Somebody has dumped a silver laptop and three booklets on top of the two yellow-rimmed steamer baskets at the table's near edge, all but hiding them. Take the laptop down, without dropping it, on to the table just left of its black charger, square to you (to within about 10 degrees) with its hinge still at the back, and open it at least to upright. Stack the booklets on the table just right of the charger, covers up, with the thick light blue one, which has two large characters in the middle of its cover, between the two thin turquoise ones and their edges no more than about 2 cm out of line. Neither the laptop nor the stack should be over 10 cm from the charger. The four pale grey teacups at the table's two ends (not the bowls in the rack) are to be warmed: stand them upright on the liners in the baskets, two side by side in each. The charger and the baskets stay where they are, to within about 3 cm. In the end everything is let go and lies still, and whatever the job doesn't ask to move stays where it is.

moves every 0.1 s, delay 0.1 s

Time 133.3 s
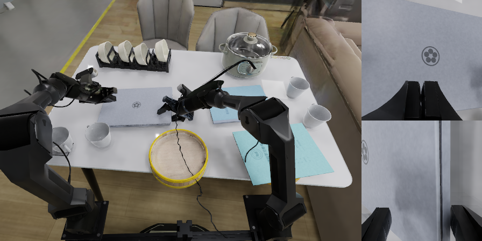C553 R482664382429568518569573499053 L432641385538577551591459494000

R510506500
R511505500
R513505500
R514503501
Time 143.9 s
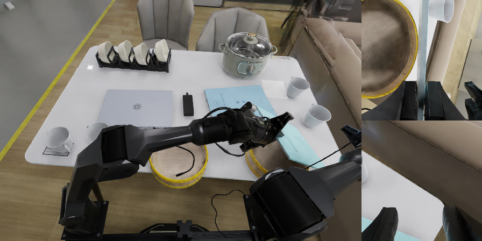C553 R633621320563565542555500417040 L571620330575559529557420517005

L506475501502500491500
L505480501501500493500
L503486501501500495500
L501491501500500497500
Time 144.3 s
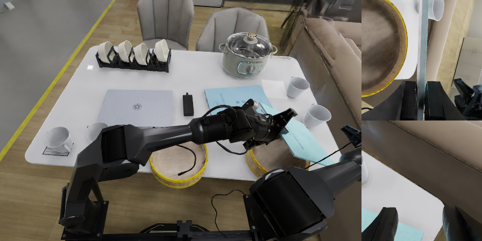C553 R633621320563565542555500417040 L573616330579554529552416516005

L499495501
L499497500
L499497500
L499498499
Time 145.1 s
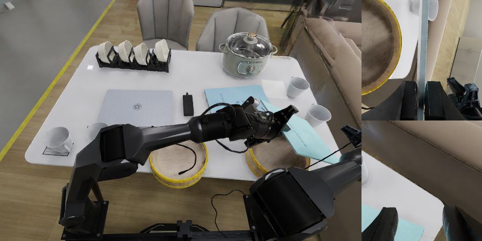C553 R633621320563565542555500417040 L573614330580553529550415517005

L500502500
L500502500
hold
L500502500
L494504509504501499500
L488505519507503496500
L482506531508503495500
L479504542508502495500
L477500551505500497500
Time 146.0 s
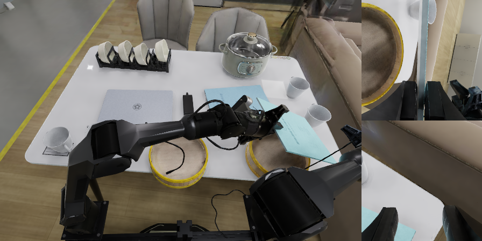C553 R633621320563565542555500417040 L568617338582549529548413509005

L476497556
L476497560500499499500
L475498561499499498500
L477500558499500497500
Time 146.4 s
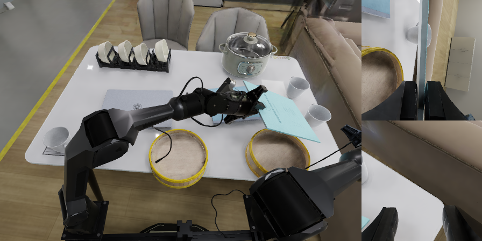C553 R633621320563565542555500417040 L560615358583545532546411506005

L479506556498501497500
L481510553498502496500
L482511550498504494500
L485517543498505494500
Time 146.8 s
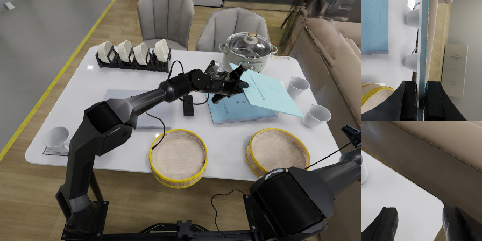C553 R633621320563565542555500417040 L552616380584540536542409504005

L488522537497506493500
L493528527496507494500
L498531518494508495500
L503532509494509496500
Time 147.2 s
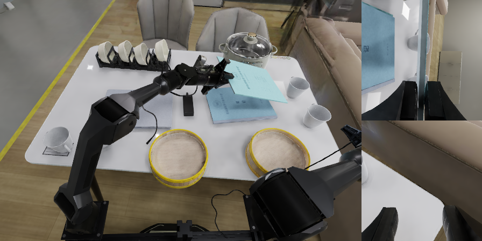C553 R633621320563565542555500417040 L545625398584537540539408503005

L506530503494509496500
L507524498494510496500
L508518496494510495500
L508508492493509495500
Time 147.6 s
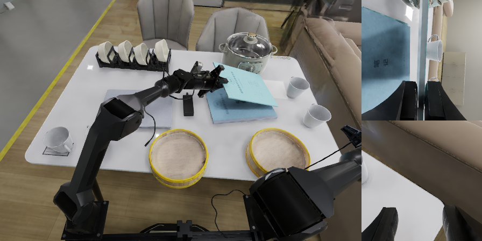C553 R633621320563565542555500417040 L544636403583539539541409503005

L508499488494509494500
L510492483494509494500
L512490480494510493500
L513490480494510493500
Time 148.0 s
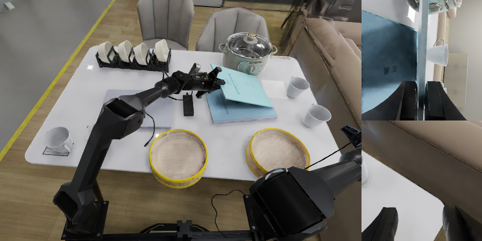C553 R633621320563565542555500417040 L543639405583539540542409503005

L513490479494510493500
L511491480495509495500
L509496482495509497500
L507497485497508498500
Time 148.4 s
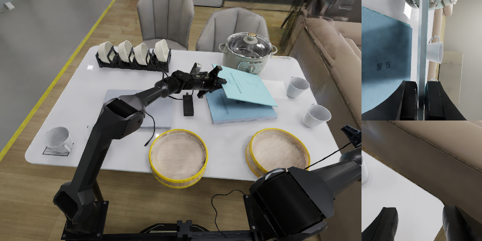C553 R633621320563565542555500417040 L544637404585537537538408505005

L505498489497506498500
L503500493498503499500
L502500496
hold
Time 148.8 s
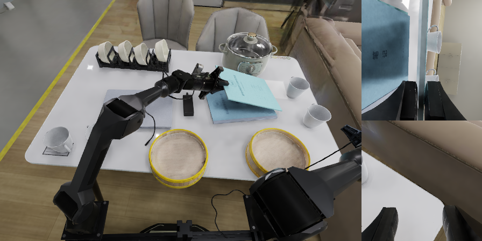C553 R633621320563565542555500417040 L545636401587536532537407505005

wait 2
L498509501
L496518501
L497522501
L498523501
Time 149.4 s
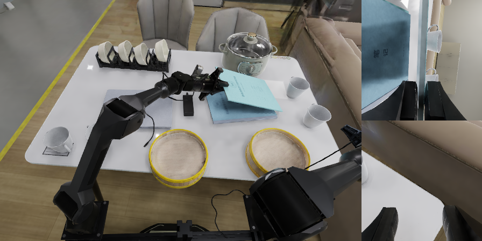C553 R633621320563565542555500417040 L545638400588536531536407506005

L498521502500500502514
L499520501
L499521501499500505513
L498524501499500508505
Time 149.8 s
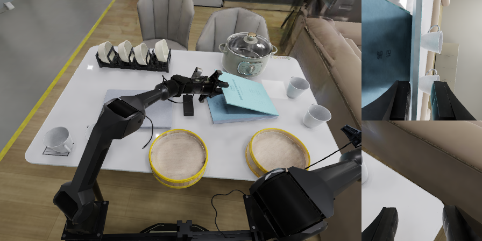C553 R633621320563565542555500417040 L545639401588534533535406505020

L498528501498500511520
L498530501498500513518
L499531501498500514527
L500531501498500514519
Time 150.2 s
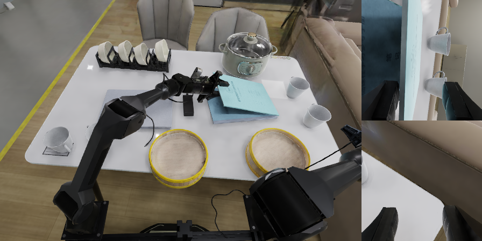C553 R633621320563565542555500417040 L544643402585542533542410507048

L502532500498500515527
L503534500497500515518
L501537499498500515518
L499539500498499515510
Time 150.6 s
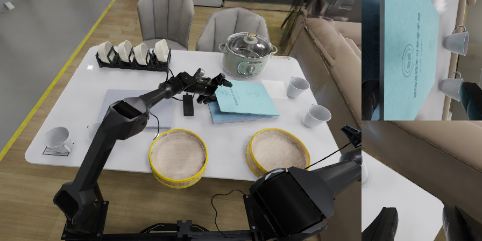C553 R633621320563565542555500417040 L545648401579553530553416509079

L491533500500499512506
L484525500500499508500
L479518500501499505500
L477511500503499504500
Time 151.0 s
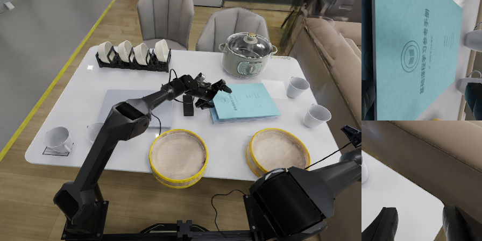C553 R633621320563565542555500417040 L543653398576560526560420510084

L476508503503498504500
L476508504503497504500
L482512504502497504500
L488515504502498504500
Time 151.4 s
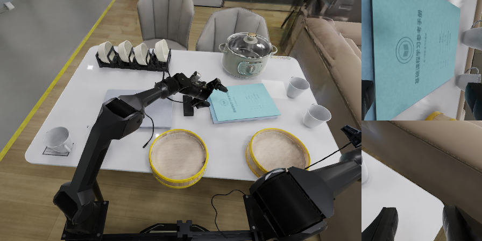C553 R633621320563565542555500417040 L538649397576559528559420509084

L492518505501498504500
L493520505501498505500
L493521505501498505500
L493521505500498505500
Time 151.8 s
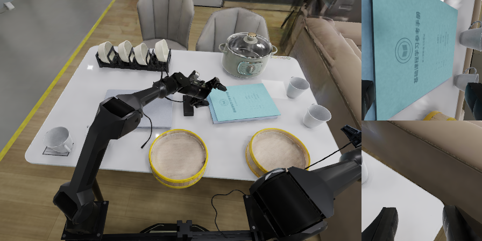C553 R633621320563565542555500417040 L537649398576558529559419508084

L494519504500499504500
L496515502500500503500
L497512501
L499508500
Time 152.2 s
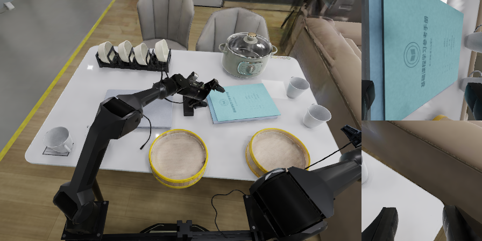C553 R633621320563565542555500417040 L536653398574560530561421509084

L500503500
hold
hold
hold
